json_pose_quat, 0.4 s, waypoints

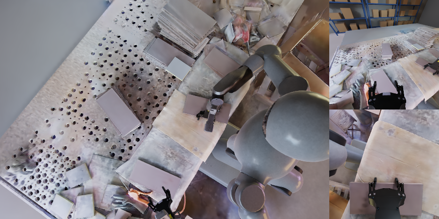R 229 -22 65, -12 33 -94, 94 33 0, 69. L 254 442 293, 74 -31 -60, -37 -93 1, 69. Camera 339 255 1281, 10 -16 -98, -84 -54 0
{"right": {"position": [0.229, -0.022, 0.065], "rotation": [0.145, -0.571, -0.802, -0.102], "gripper": 0.069}, "left": {"position": [0.254, 0.442, 0.293], "rotation": [0.090, 0.878, -0.169, 0.439], "gripper": 0.069}}

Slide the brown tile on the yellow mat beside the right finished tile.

{"right": {"position": [0.237, -0.049, 0.065], "rotation": [0.144, -0.548, -0.819, -0.097]}}
